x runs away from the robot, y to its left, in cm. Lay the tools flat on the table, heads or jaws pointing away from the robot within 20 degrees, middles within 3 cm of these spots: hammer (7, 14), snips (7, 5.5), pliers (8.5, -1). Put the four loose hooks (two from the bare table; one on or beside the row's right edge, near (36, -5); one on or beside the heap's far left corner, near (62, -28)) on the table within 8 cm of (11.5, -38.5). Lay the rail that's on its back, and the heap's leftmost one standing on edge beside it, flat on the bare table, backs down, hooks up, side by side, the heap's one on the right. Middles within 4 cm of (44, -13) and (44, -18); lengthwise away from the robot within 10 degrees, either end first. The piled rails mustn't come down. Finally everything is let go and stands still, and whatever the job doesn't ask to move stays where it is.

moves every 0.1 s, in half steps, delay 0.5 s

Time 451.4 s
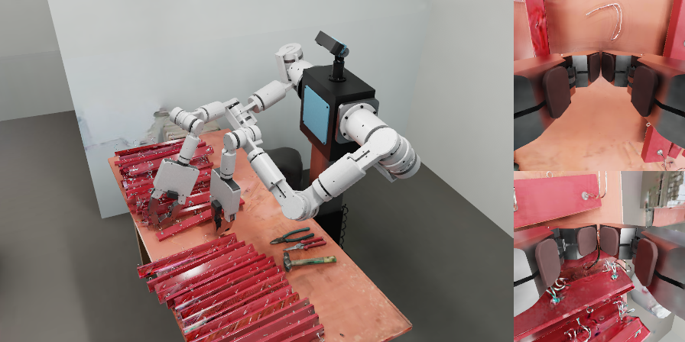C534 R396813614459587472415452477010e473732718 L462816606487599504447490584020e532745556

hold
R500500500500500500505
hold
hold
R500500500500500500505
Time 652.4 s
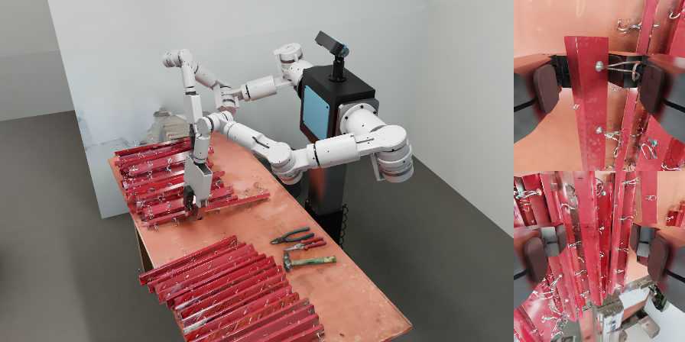C534 R435777685511591459533458415101e460736770 L431810619482598497450493586007e520707577

hold
hold
hold
hold
hold
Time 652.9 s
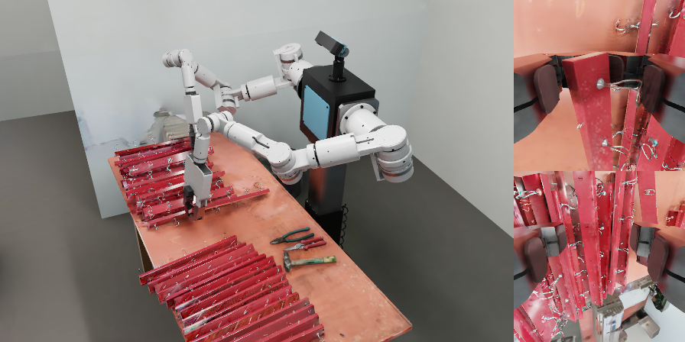C534 R435777685511591459533458415101e460736770 L431810619482598497450493587005e520707577

hold
hold
hold
hold
hold
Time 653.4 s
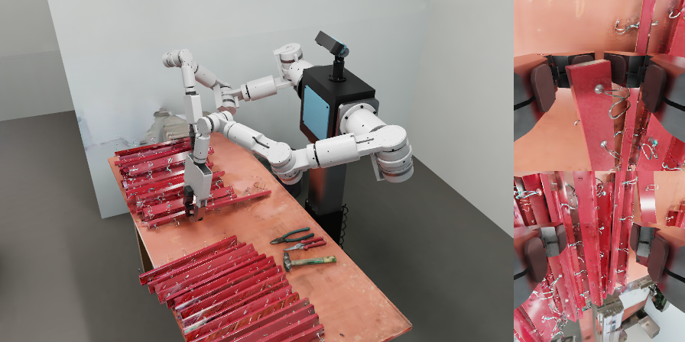C534 R435777685511591459533458415101e460736770 L431810619482598497450493587008e520707577

hold
hold
hold
hold
hold
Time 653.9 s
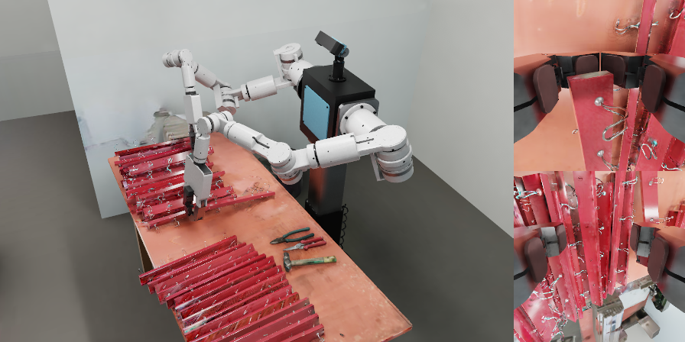C534 R435777685511591459533458415101e460736770 L431810619482598497450493586005e520707577

hold
hold
hold
hold
hold
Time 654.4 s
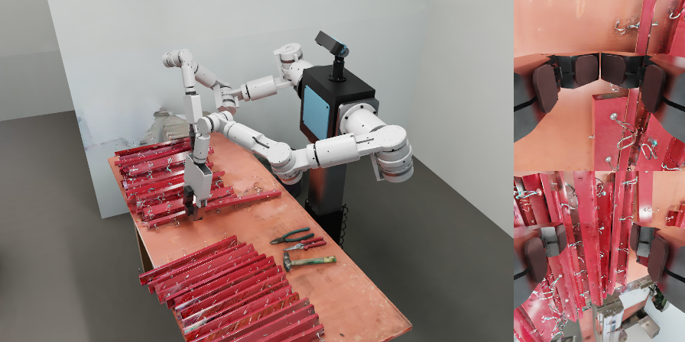C534 R435777685511591459533458415101e460736770 L431810619482598497450493586005e520707577

hold
hold
L502506494500500500500
L503510491
L504512489
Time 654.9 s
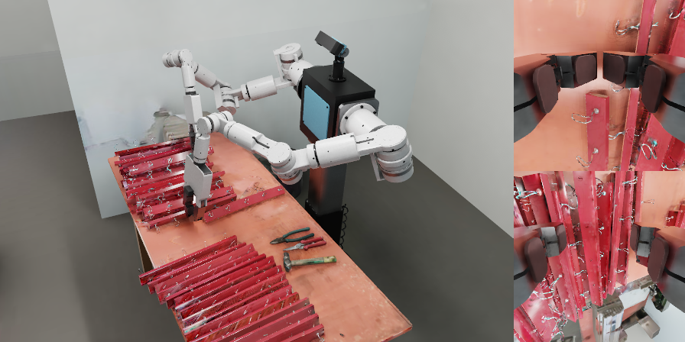C534 R435777685511591459533458415101e460736770 L431810619482598497450493586008e520707577

L503512491e504540495
L503508492e505542504
L506510500
L505508498
L503506492
L503506492e508536507
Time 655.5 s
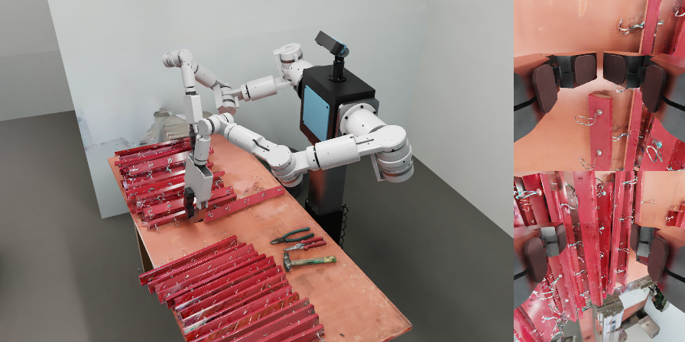C534 R435777685511591459533458415101e460736770 L432812617482598497450494586007e520709575

L503506492e509540512
L508510503
L503506499
hold
L501502498
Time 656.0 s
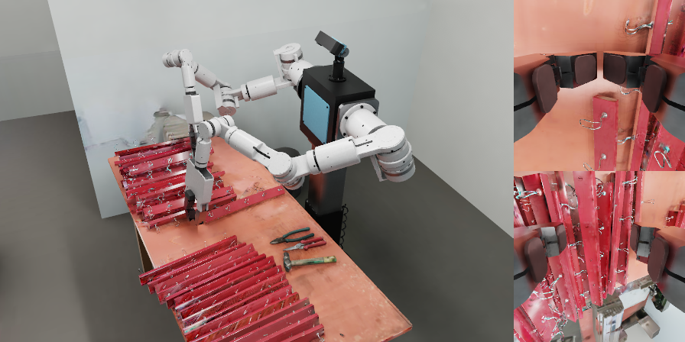C534 R435777685511591459533458415101e460736770 L432813615482598497450494586007e521716574

L501504498e504516506
L501504496e504518506
L504506499
L502502501500500500530
L500498500500500500530
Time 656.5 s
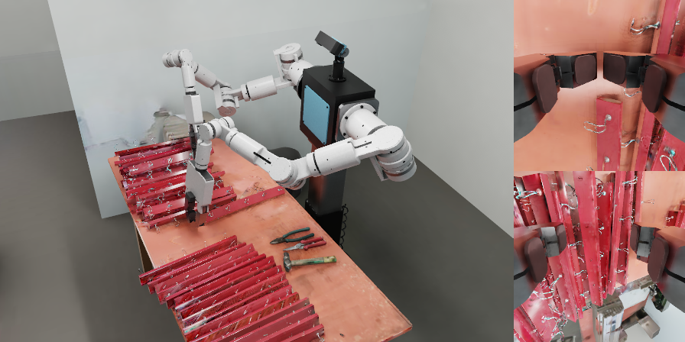C534 R435777685511591459533458415101e460736770 L433815614482598497450493586007e522721575

L500496500500500500540
L500496500500500500534
L501492498500500500540
L502490494500500500532
L501494496500500500515
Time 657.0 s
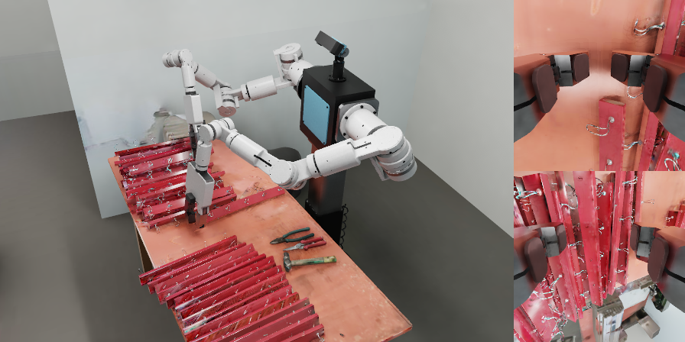C534 R435777685511591459533458415101e460736770 L433815613482598497450493586033e522723575

hold
hold
hold
hold
hold
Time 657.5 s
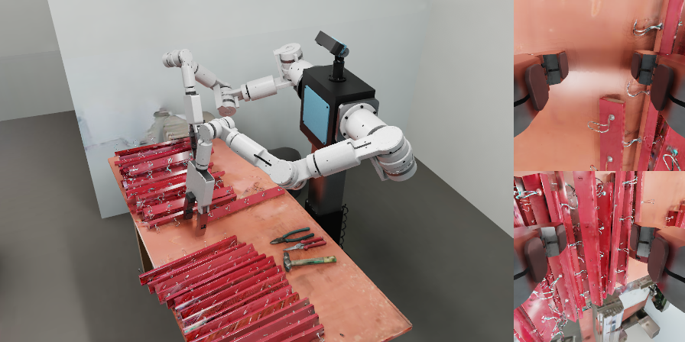C534 R435777685511591459533458415101e460736770 L434814613482598497450494586101e522722575

L506460496503500499500
L511422493503502497500
L538426507506502496500
L568448524506500496500
L588476538506502496500
L599494544506504496500
L601502549506502494500
L600502553506502494500
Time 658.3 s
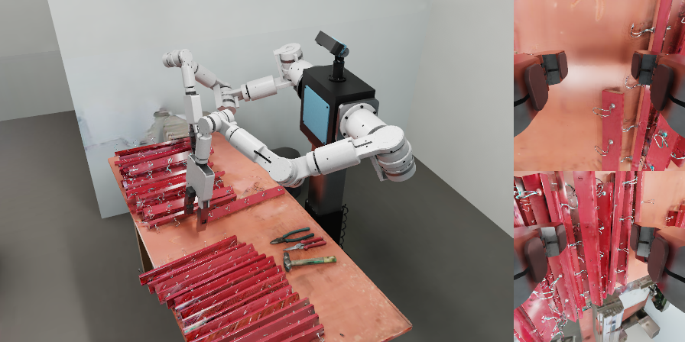C534 R435777685511591459533458415101e460736770 L436804613484599499451493587102e522720573

L595502560506504496500e511532498
L593504565506504496500e510526502
L589506566506502496500
L587506572506502494500
L587506578506504494500
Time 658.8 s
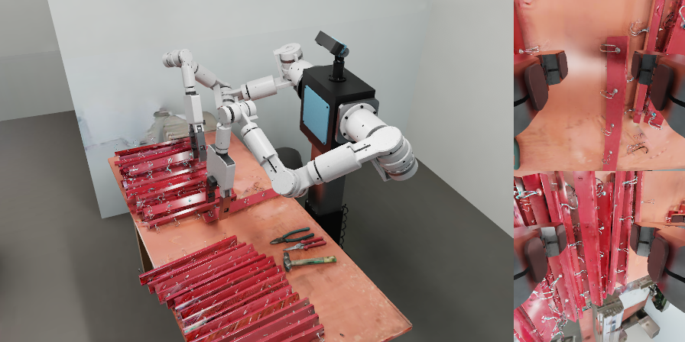C534 R435777685511591459533458415101e460736770 L460799623488599504451491586102e525730570

L585508577506504496500
L550506545e503506514
L514502514e497494497
L499500497
L500500500
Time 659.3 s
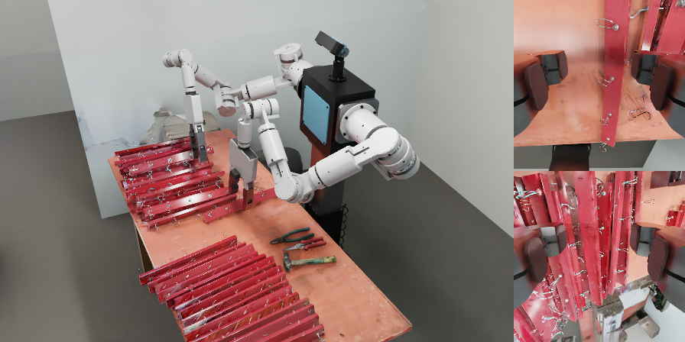C534 R435777685511591459533458415101e460736770 L484800640493599510451488587102e527738573

hold
L496510501
L490520503
L489526502498500499500
L489526502
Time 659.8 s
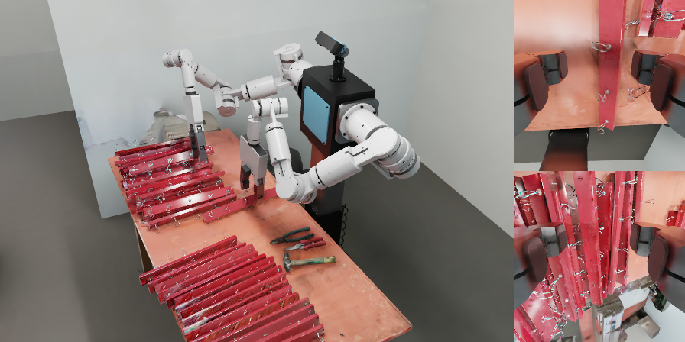C534 R435777685511591459533458415101e460736770 L494801648496599512453488587102e529740577

L493528502
L496530501
L497530501
L500518500
L500518500
L500524500
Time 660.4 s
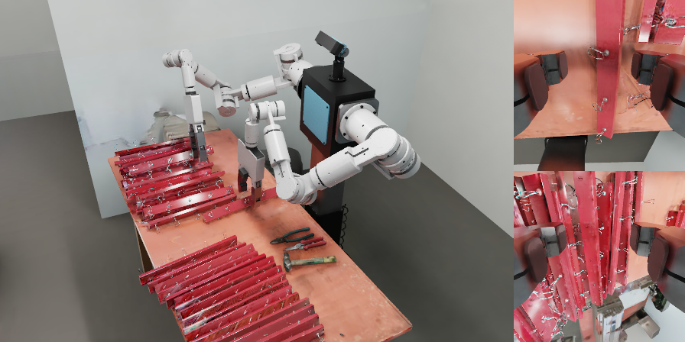C534 R435777685511591459533458415101e460736770 L491806649495599511453488587102e529741577

L500528500
L500518500
L505508491496498499500
L510502484494498498500
L510502484494500498500
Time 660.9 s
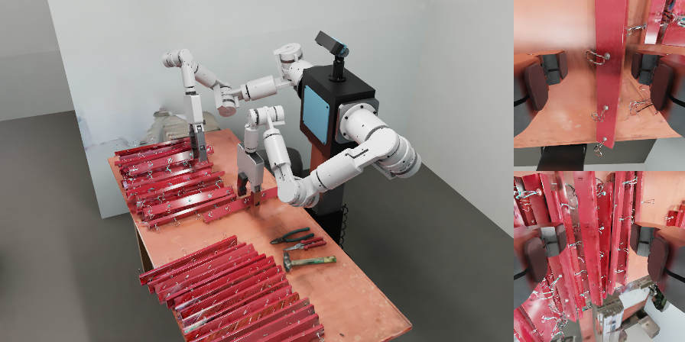C534 R435777685511591459533458415101e460736770 L490812649495599511453488587102e530744576

L508504484494500498500e506510513
L506504489e508514513
L508502495498500499500
L508502490
L506502489496500499500
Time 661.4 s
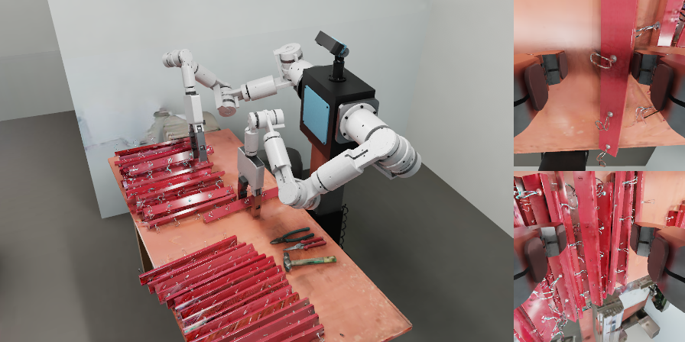C534 R435777685511591459533458415101e460736770 L491815647496600509452490587102e531745575

L505502491
L503502492
L503502491498500499500
L503502491
L503502492496500499500e505506510
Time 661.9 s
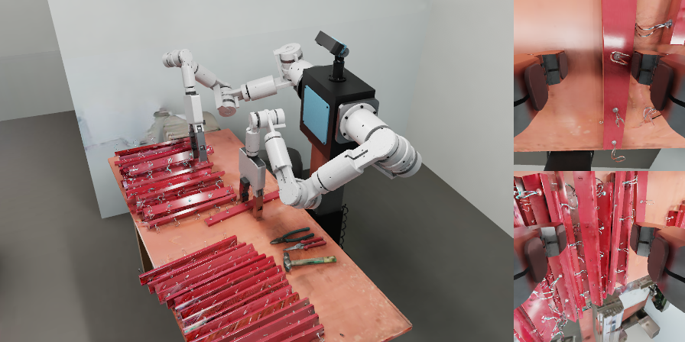C534 R435777685511591459533458415101e460736770 L493816645497600506452493588102e532747577

L503502492e505506510
L504502495
L502502494
L502500494
L502500494
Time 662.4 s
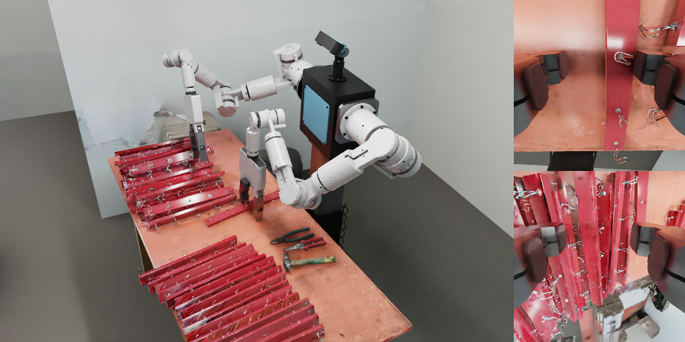C534 R435777685511591459533458415101e460736770 L493816643497600504452495588102e532747577

L502502494498500499500
L502502494
L502502494
L502502494499500497500
L502502494
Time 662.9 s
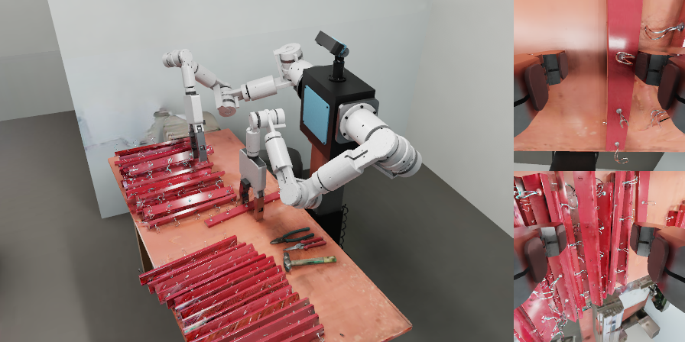C534 R435777685511591459533458415101e460736770 L494816642498600503452496588102e532747578

L502500494
L502502494
L503502492498500499500
L502502494e503504510
L501502496e504506508
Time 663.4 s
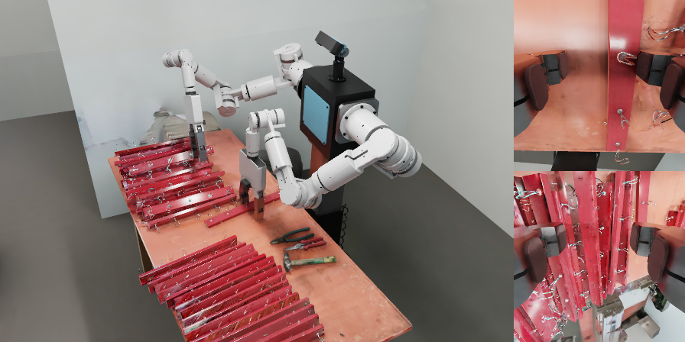C534 R435777685511591459533458415101e460736770 L494816641498600502452497588102e532747578

L500500500500500500500
L500500500500500500500
L499502504
L497500508
Le498496499
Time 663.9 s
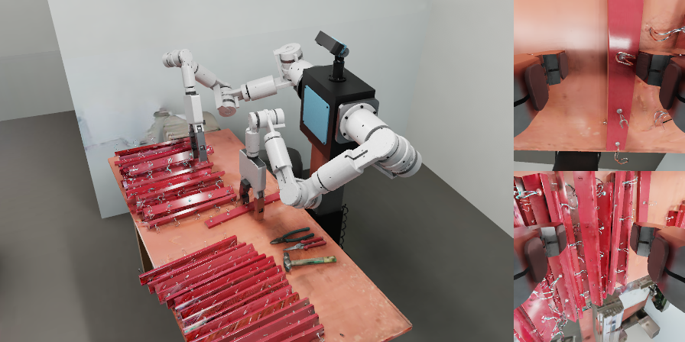C534 R435777685511591459533458415101e460736770 L494816640499600502452498588102e532747578

hold
hold
hold
hold
hold
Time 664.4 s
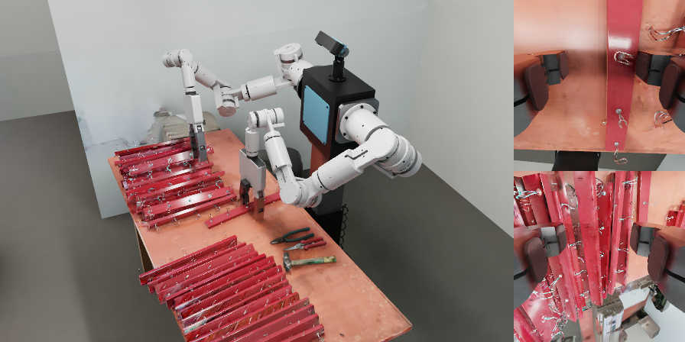C534 R435777685511591459533458415101e460736770 L494816640499600501452499588102e533747579

L501500496500500500481
L503500497498498499481
L503500497498498499506
L501502498500500500479
L501502498500500500481
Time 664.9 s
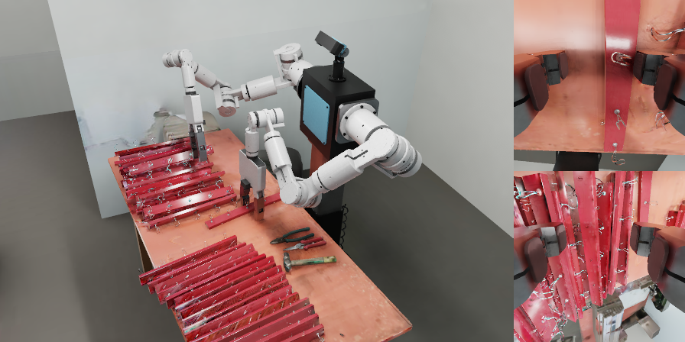C534 R435777685511591459533458415101e460736770 L494816640499600501452499588102e532747579

L501504498500500500496
L500506500500500500484
L500504500500500500490
L500502500500500500488
hold
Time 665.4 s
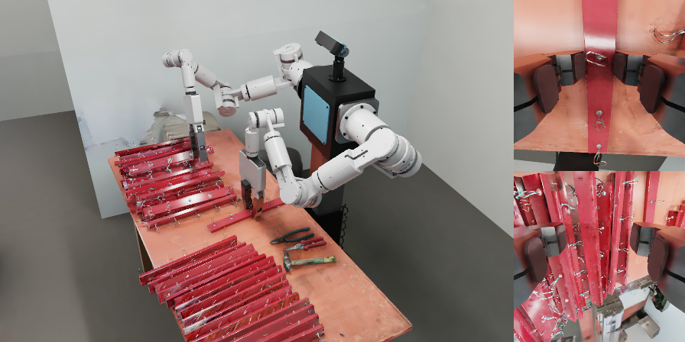C534 R435777685511591459533458415101e460736770 L494816639499600500451500587056e532747579

L500500500501500498507
hold
hold
L500502500500500500511
hold
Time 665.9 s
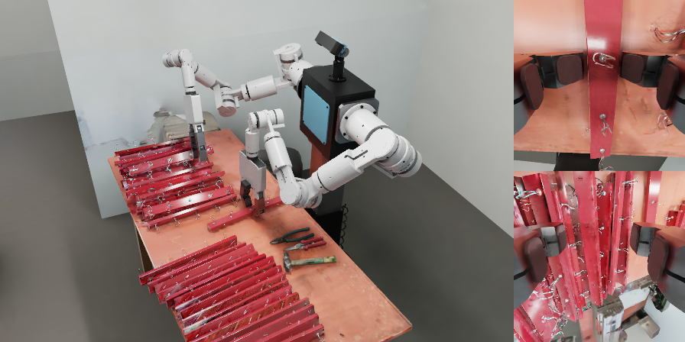C534 R435777685511591459533458415101e460736770 L495817639499600500452500588029e533747579

L502498501
L503496499500500500508
hold
L500500500500500500505
hold
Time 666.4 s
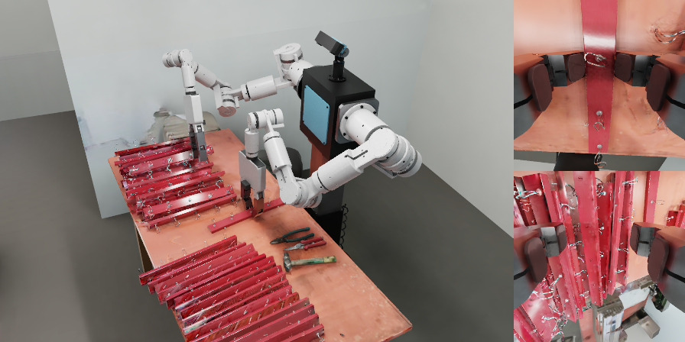C534 R435777685511591459533458415101e460736770 L494817639500600500452500587033e532747579

L500500500500500500506
hold
hold
L500500500500500500506
L500500500500500500506
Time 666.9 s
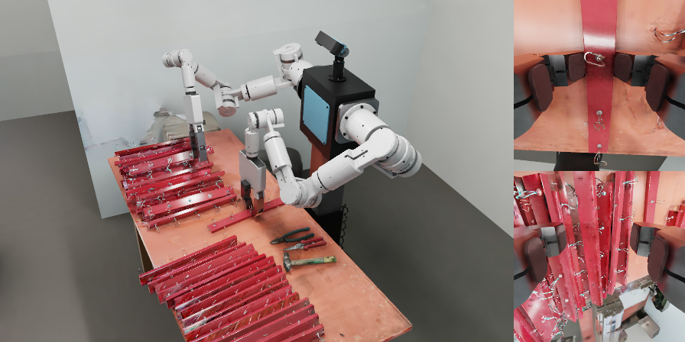C534 R435777685511591459533458415101e460736770 L495817639500600500452500588033e532747579

hold
L500500500500500500507
hold
L500500500500500500506
hold
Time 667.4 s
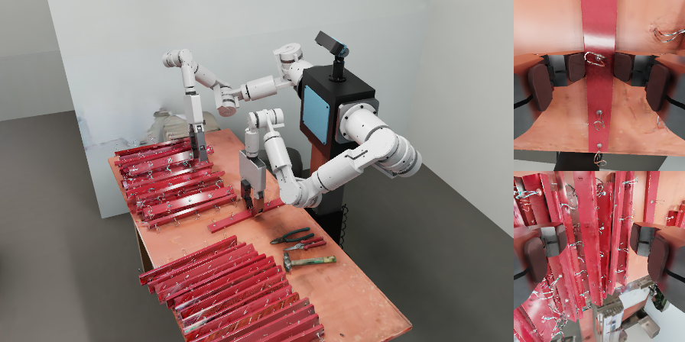C534 R435777685511591459533458415101e460736770 L495817639500600500452500588033e532747579

L492498493
L482496485
L477498481
L476500483500502500500
L477500481
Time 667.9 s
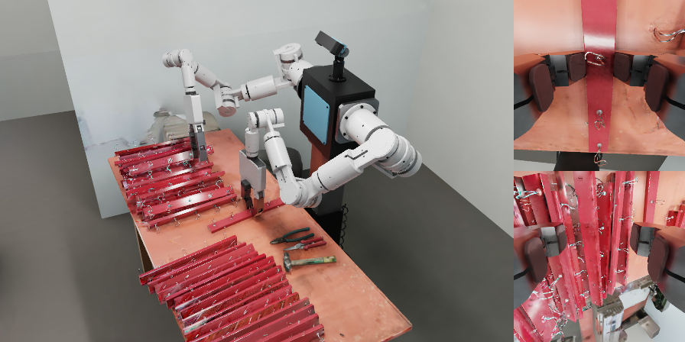C534 R435777685511591459533458415101e460736770 L495816639499600500452499588033e532747578

L484500486
L500500500
L500500500
L496502501
L503500503500500500505
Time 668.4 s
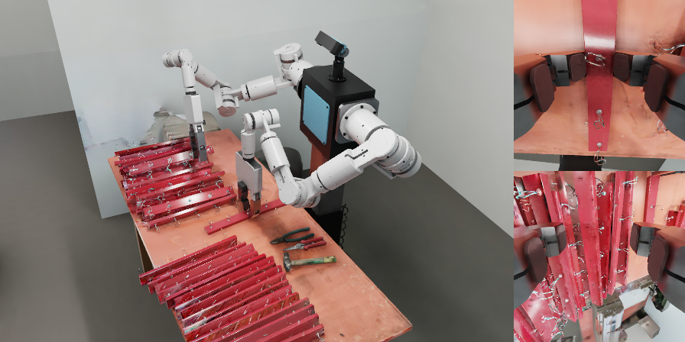C534 R435777685511591459533458415101e460736770 L491816636500600500452500588033e531746577

L507500505
L503500503500500500508
hold
L500500500500500500507
hold
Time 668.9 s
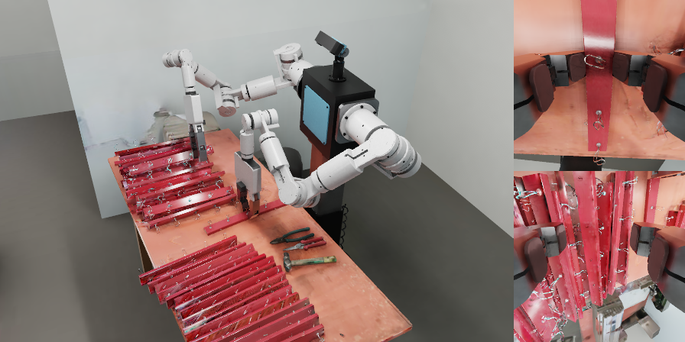C534 R435777685511591459533458415101e460736770 L490816635500600500452500588034e531745576

L500500500500500500508
hold
L500500500500500500507
hold
L500500500500500500509
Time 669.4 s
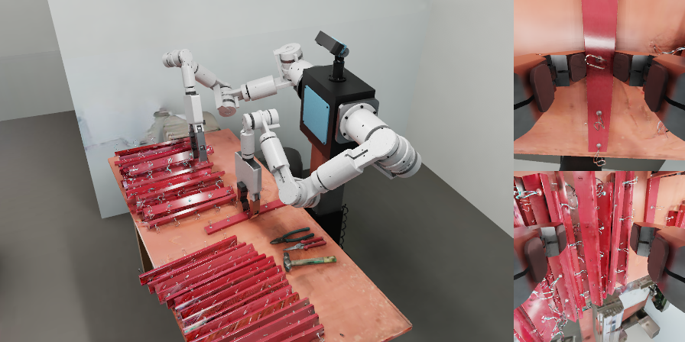C534 R435777685511591459533458415101e460736770 L491816635500600500452500588034e531746576

hold
hold
hold
L491500495
L485498488
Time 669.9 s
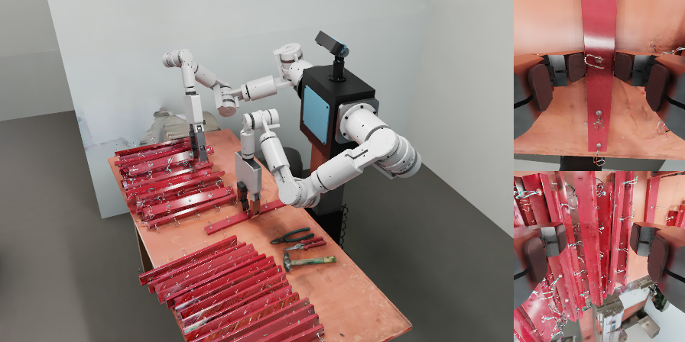C534 R435777685511591459533458415101e460736770 L491816635500600500452500588034e531745576

L480498484500502500500
L478500484
L476500483
L478500484
L476500483500502500500
L476500483
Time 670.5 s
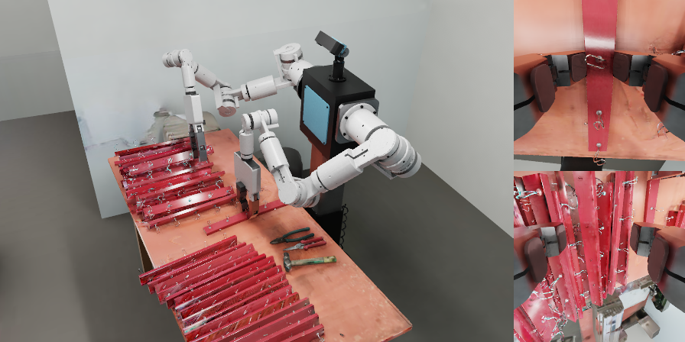C534 R435777685511591459533458415101e460736770 L489816634500600500453500588033e531745576

L477500481
L500500500
L500500500500500500500
L495502507
hold
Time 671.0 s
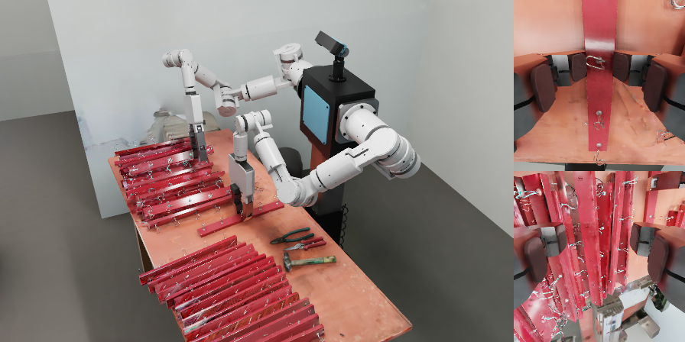C534 R435777685511591459533458415101e460736770 L484816631500600500454500589033e530742574

hold
hold
L502492501500500500522
L506482502500500500522
L511482506504500501529
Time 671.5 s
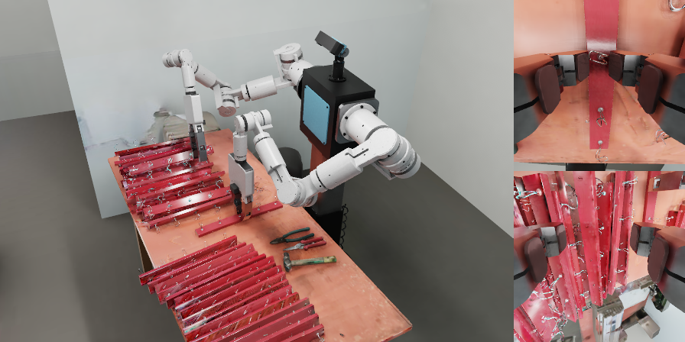C534 R435777685511591459533458415101e460736770 L483815631500600501455499589033e530742573

L517486512505500504520
L521490514507498505527
L522490514507498505519
L513488517512500507515
L503486522517500511508
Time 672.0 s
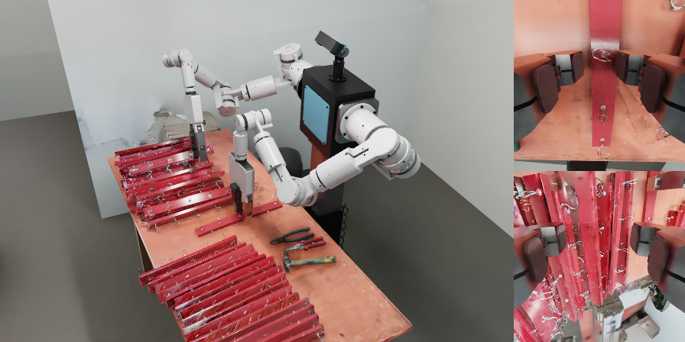C534 R435777685511591459533458415101e460736770 L484813631500600502455498589061e530743573

L498490516514500509500
L495492513511500506500e509512474
L493492514511500506500e509512474
L491492512511500506500
L492494510511500506500
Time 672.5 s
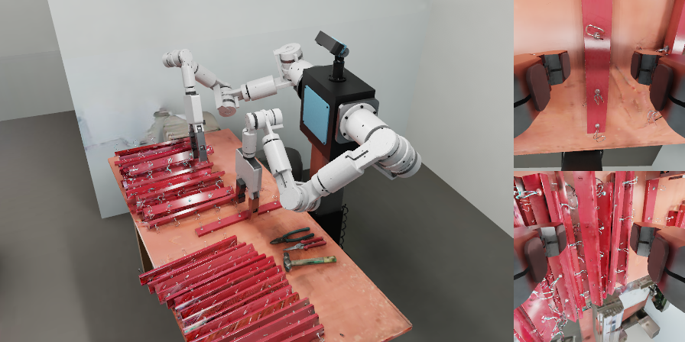C534 R435777685511591459533458415101e460736770 L489810636495599510455489589100e532747570

L493494508511500506500
L495494509509500505500
L495496507508500503500
L497496508506500502500
L495496507505500504500
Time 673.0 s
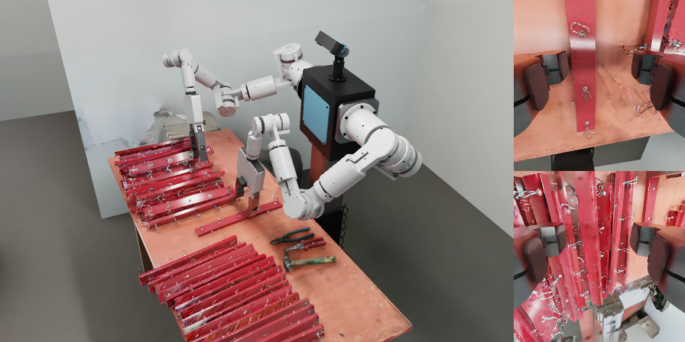C534 R435777685511591459533458415101e460736770 L487807640488597521456476587101e535752564

L495496507505500504500
L497498503506500502500
L498498506506500502500
L498498506
L499498504504500501500
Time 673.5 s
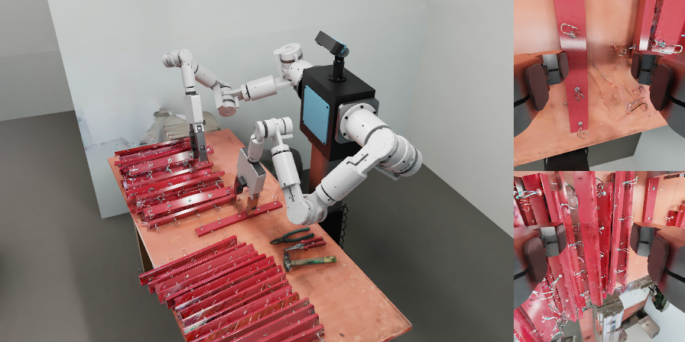C534 R435777685511591459533458415101e460736770 L485806642485595528457468585101e538755561

L497496503505500504500e510514502
L497498503e511514504
L501498504
L499498504504500501500
L497498503
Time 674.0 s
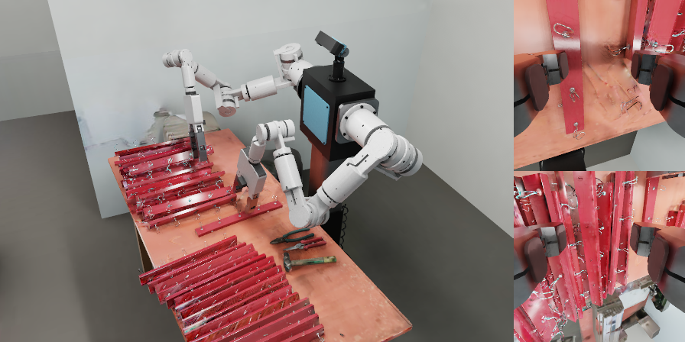C534 R435777685511591459533458415101e460736770 L485805644483593532458464583101e540757560

L499498502504500501500
L499498504
L499498504503500503500
L499498504e523532561
L500498506505498504500e540546608
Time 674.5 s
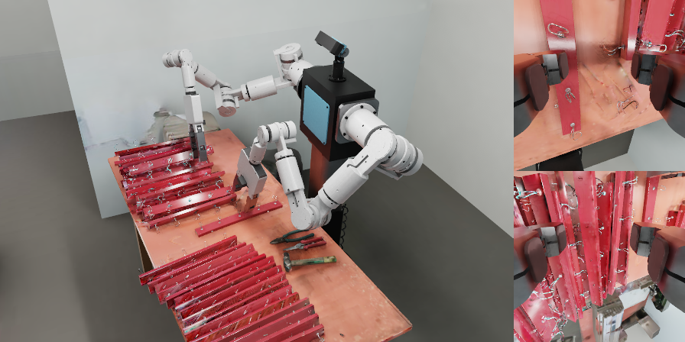C534 R435777685511591459533458415101e460736770 L484804645481592534459461582101e542760561

L505498515508498501500e554544645
L507498515506498500500e529516574
L505498508
hold
hold
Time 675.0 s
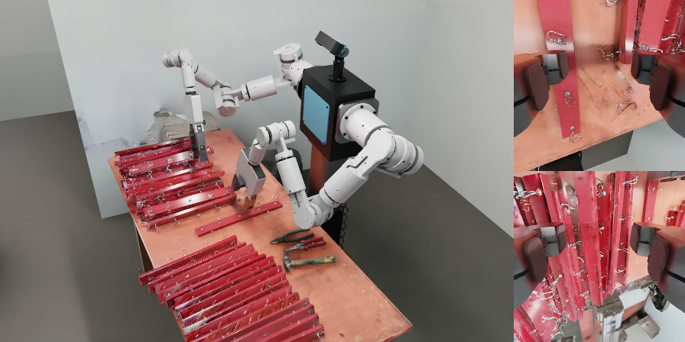C534 R435777685511591459533458415101e460736770 L482804644479591535460459582101e545764568

hold
L501512503500502500500
L503524503
L504518501e495504454
L502510501e487496442
L498510493
L499512496
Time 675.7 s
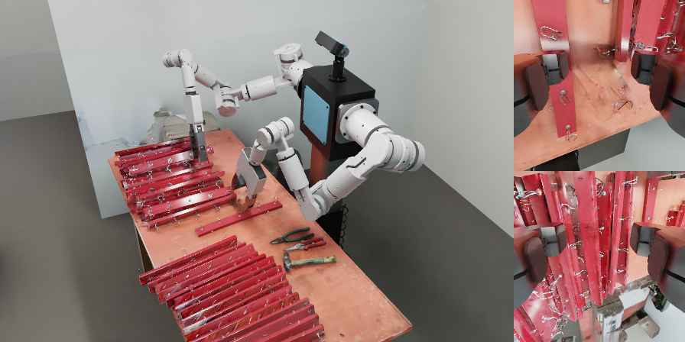C534 R435777685511591459533458415101e460736770 L482804646479590538459457581101e552769584

L500510500e491496459
L494506494e484488443
L488504481498502499500
L483502481
L481500482500502500500
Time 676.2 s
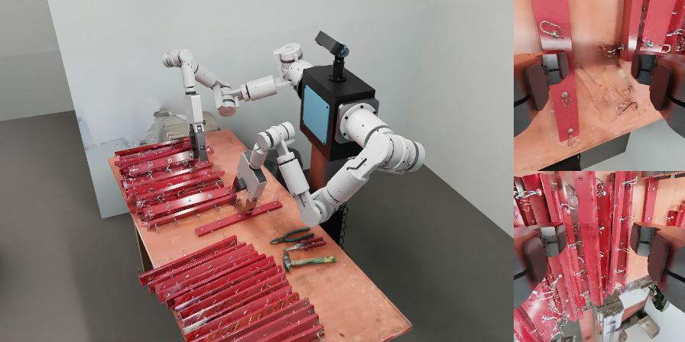C534 R435777685511591459533458415101e460736770 L483808646479590538460457581101e551770577

L481500481501502503500e490486452
L481500481e491486443
L483502477
L485500484502500501500
L488500487
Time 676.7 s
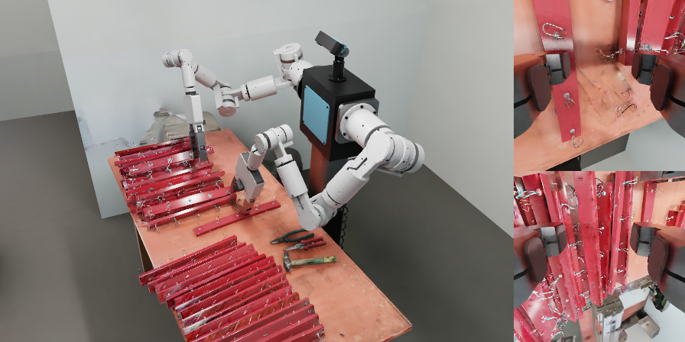C534 R435777685511591459533458415101e460736770 L481808645480590539461456581100e549768570

L488502487e495490466
L490500488502502501500e494486464
L489500483
L491500488
L493500491
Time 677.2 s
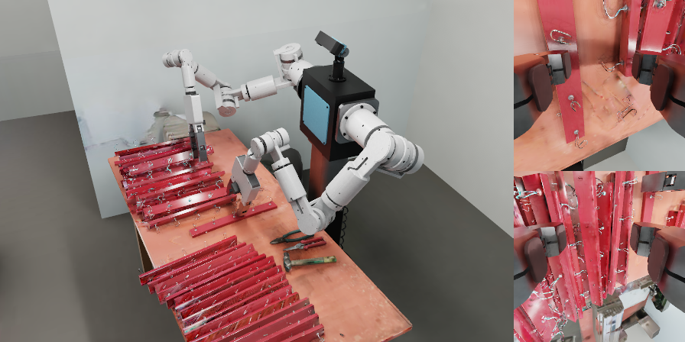C534 R435777685511591459533458415101e460736770 L477808642479589541462454580100e548766561

L494500494
L494502494e498492476
L494502494501500503500e499492474
L493502489
L496500492
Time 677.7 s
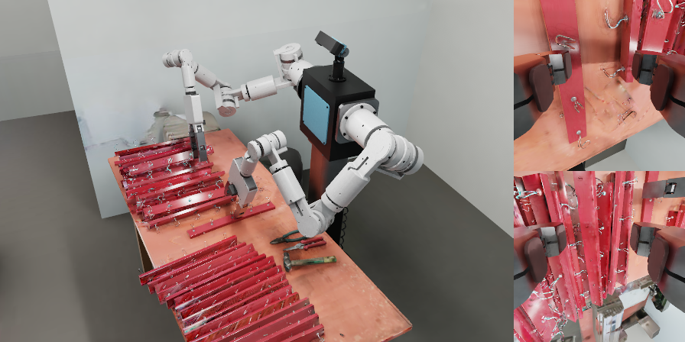C534 R435777685511591459533458415101e460736770 L474808639479588542463453580100e547764556

L497500497
L495500496
L495500496
L497500497
L498502495e499494485
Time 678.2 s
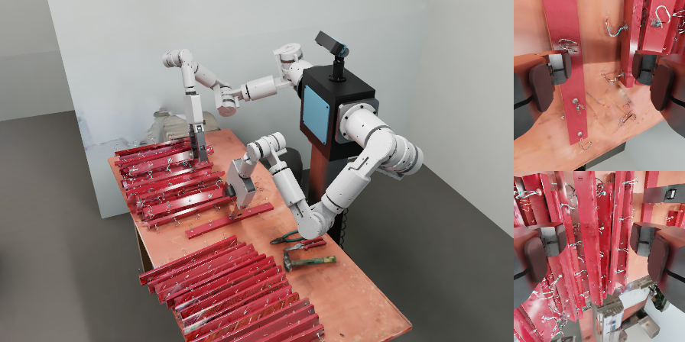C534 R435777685511591459533458415101e460736770 L472807637478588542463452580100e547763553

L496500494e498492482
L496500492500502500500
L497500497
L495502496
L496502494
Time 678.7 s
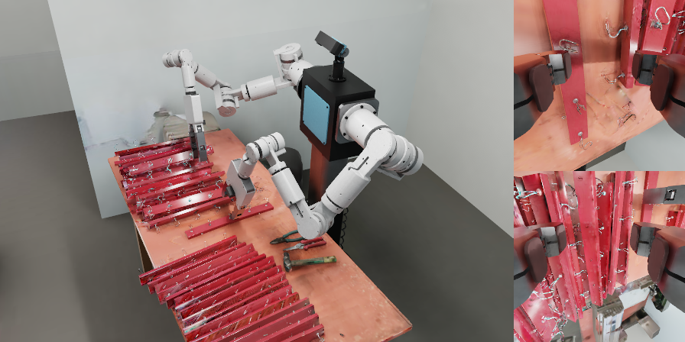C534 R435777685511591459533458415101e460736770 L472807637478588543463452580100e547763552

L498500495
hold
hold
hold
hold
